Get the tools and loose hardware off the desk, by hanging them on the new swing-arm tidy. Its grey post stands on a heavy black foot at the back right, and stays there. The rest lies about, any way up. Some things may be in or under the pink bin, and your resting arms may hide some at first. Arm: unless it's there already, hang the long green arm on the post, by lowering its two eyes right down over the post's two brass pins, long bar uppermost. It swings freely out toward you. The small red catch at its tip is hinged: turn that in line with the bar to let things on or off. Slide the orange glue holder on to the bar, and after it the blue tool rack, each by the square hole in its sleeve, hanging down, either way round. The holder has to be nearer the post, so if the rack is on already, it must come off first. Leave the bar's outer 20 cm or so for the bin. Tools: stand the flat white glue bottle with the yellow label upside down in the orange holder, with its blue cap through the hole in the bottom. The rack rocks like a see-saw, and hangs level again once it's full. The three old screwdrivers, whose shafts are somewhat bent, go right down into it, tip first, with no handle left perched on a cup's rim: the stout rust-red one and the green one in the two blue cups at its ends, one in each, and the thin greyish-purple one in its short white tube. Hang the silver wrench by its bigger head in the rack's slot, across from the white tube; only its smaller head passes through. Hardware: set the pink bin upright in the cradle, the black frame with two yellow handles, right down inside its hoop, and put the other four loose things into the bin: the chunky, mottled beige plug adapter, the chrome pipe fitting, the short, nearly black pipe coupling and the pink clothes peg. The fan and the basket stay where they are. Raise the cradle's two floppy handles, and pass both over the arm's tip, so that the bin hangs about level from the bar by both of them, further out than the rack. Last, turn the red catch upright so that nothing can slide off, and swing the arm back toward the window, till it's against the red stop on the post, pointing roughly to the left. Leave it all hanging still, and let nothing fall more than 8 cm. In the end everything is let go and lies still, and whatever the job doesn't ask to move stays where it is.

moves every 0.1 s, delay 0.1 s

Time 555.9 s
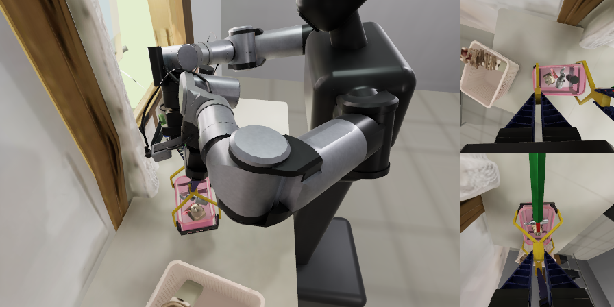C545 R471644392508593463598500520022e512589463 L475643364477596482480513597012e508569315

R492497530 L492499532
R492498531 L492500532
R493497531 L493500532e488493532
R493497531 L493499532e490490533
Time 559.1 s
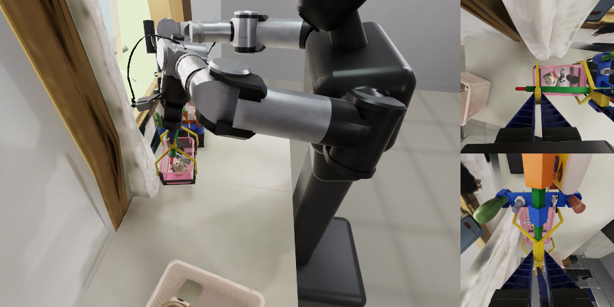C545 R454645436502592462600500506022e514583480 L454645408474596486494513599012e499569361

hold
R500500500500501500516 L500501500500500500516
R500500500500501500516 L500501500500501500516
R500500500500500500513 L500501499499500499513
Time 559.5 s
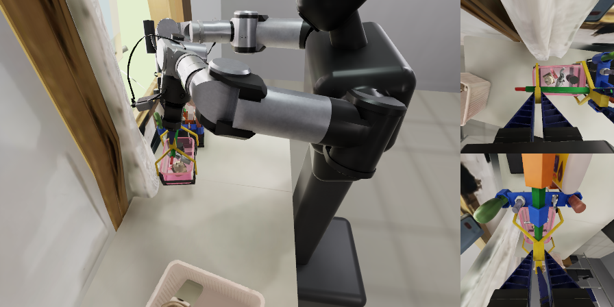C545 R454646436502592462600500505035e514583480 L454645408474596487495512599025e499569362

hold
L500500498
L501500498
L501500498
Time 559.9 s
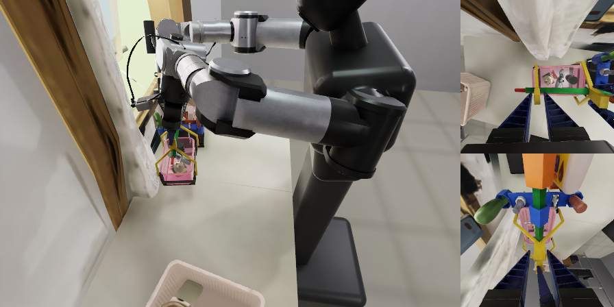C545 R454646436502592462600500505037e514583480 L454645408475596486495513599027e499569362

R500486506 L504487500
R500473512 L508474502
R502475518502497503500 L510472497501501504496
R506485521505493506500 L513478490501501506500
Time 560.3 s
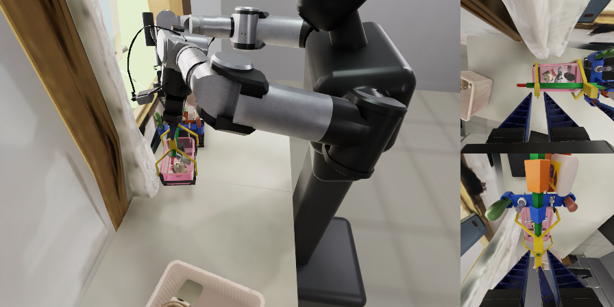C545 R454638440502593463600501507037e516580483 L457637409473596487494512599026e500565359

R512495524508489508515 L517491484501501511486
R515501527509487509515 L519500483502502515487
R516504528510487509529 L517514484501503516481
R516503527510487509522 L513523488502503516487
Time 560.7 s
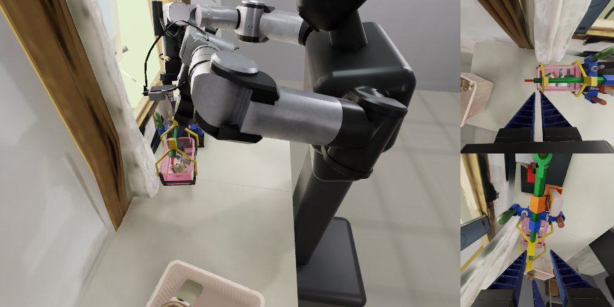C545 R459637452495597475596511524061e521578495 L462635403453588491492506600002e500561348

R516503526510486510532 L508530487502503515500
R516503527510486510522 L502531486502502515500
R511502516506492505512 L503521490500501508500
R509502513505493504512 L501517488500501505500
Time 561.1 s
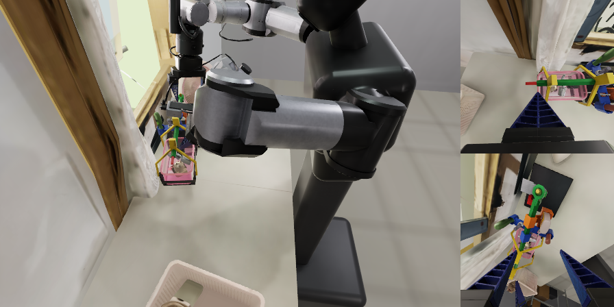C545 R465638461487598486589518542093e529577505 L463646399437578495494501600000e499565342

R509502517506492506511 L494514487501501509500
R510502518506493506506 L498518482500500507500
R506501509503495503500 L500511489500500504500e499513492
R505500507503496503500 L500505494e500508495
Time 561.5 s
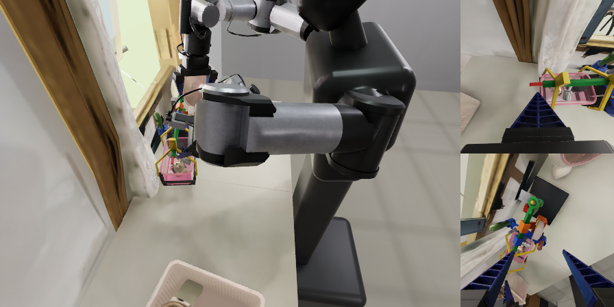C545 R468639467481598491584521551103e533576510 L461650396430571498495498600000e499569340

R505500508503496503500 L501501497
R505501508503496503500 L500500497
R503501507502497503500 L499500497
R503500506502497502500 L499500498
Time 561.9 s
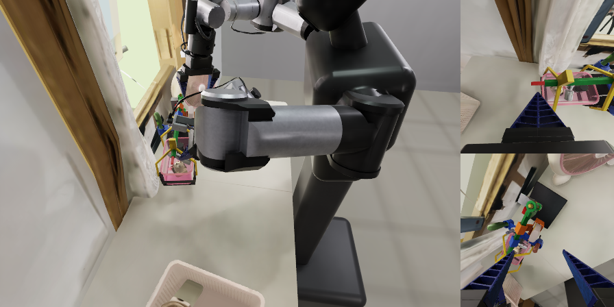C545 R469639470478597494580522556103e536576512 L461651395429571498495498600000e499570339

R503500506502497502500 L499500498
R503500505502497502500 L500500498
R503500505502498502500 L500500497
R502500504 L499500497
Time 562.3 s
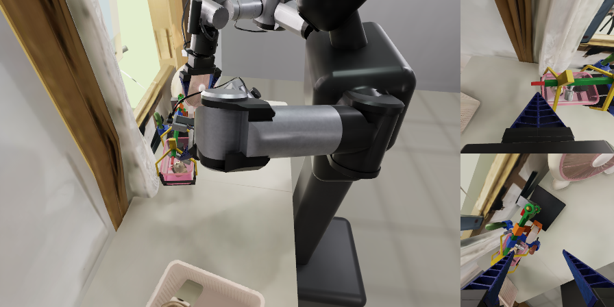C545 R471639472475597496576522560103e538575514 L461651395429571498495498600000e499570339

R501500502 L499500498
L499500498
L500500498
L500500498
L499500498
L499500498
L500500498
L500500498
L499500498
L499500498
L500500498
L500500498
L499500498
L493509497
L486517497
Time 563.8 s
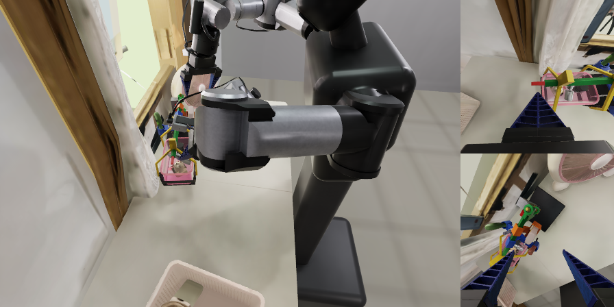C545 R471639473475597496576522561103e539575515 L461651396429571498496498600000e499571339

L485517496
L485510496
L491498496
L497488495
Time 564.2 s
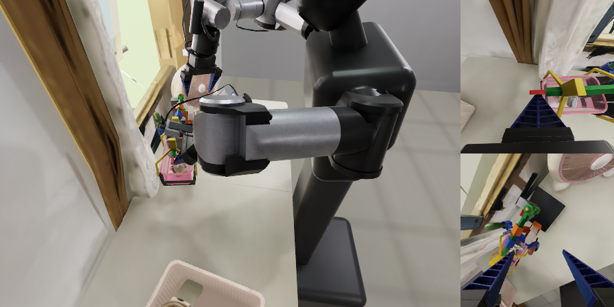C545 R471639473475597496576522561103e539575515 L455656395430571498495498600000e499573339

L499482499
L498481502
L497483507e499498504
L497486510e499501508
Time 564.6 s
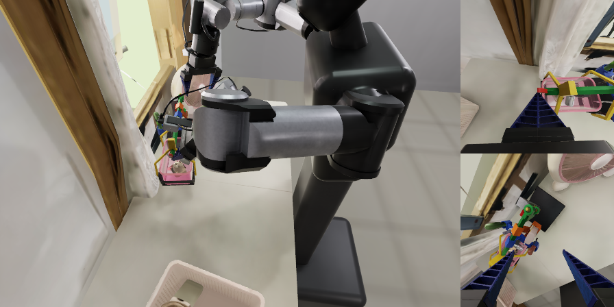C545 R471639473475597496576522561103e539575515 L455649396429571498496498600000e499570339

L498494507
L499498503
L499497497
L499497491
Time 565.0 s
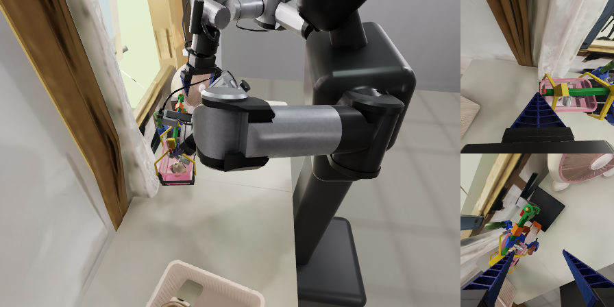C545 R471639473475597496576522561103e539575515 L455648397430571497495499600000e499570340

L506486492
L515476497
L516469501500499501514
L515470500500499501506
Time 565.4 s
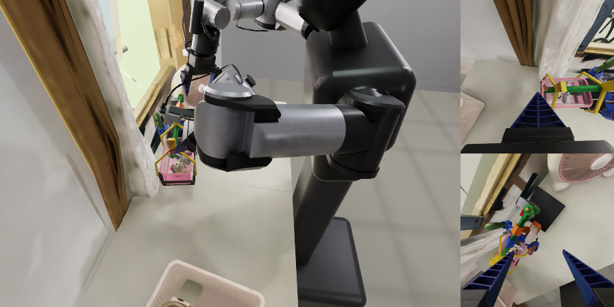C545 R471639473475597496576522561103e539575515 L460640396430571497494498600003e500565337

L513472500500500501532
L512474500500500501529
L511475499499500500540
L510476499499500500537
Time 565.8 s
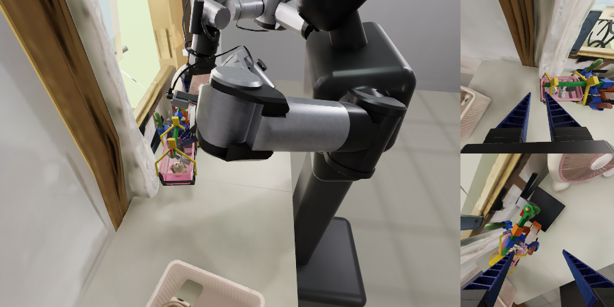C545 R471639473475597496576522561103e539575515 L466630396430571497494499600044e502559337

L509476500500500501540
L510476499500500501540
L506485499500499501528e505486500
L501495499500499501513e503492501
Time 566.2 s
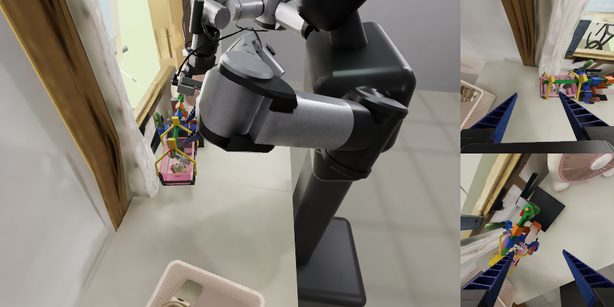C545 R471639473475597496576522561103e539575515 L469621396429571497494498600099e503554337

L500500497
L500500498
hold
hold
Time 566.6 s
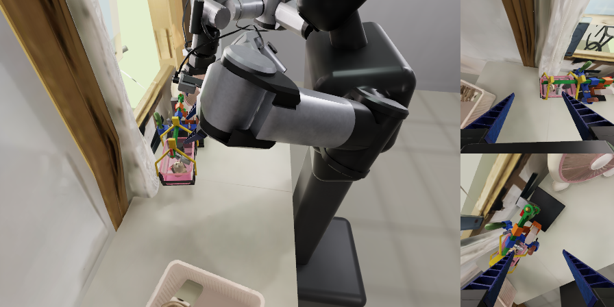C545 R471639473475597496576522561103e539575515 L469621396429571497494498600102e504553337

hold
hold
hold
hold
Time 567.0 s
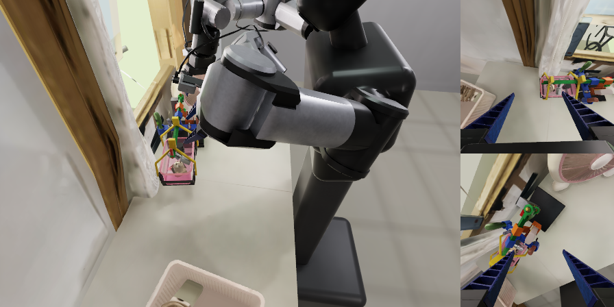C545 R471639473475597496576522561103e539575515 L469621396429571497494498600102e504553337

hold
hold
hold
hold
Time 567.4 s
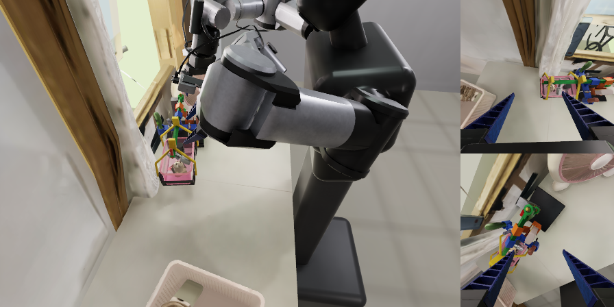C545 R471639473475597496576522561103e539575515 L469621396429571497494498600102e504553337

hold
hold
hold
hold
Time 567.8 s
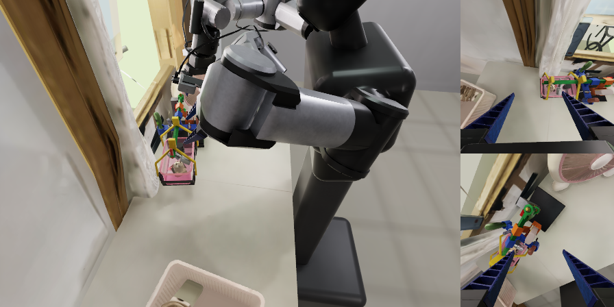C545 R471639473475597496576522561103e539575515 L469621396429571497494498600102e504553337

done
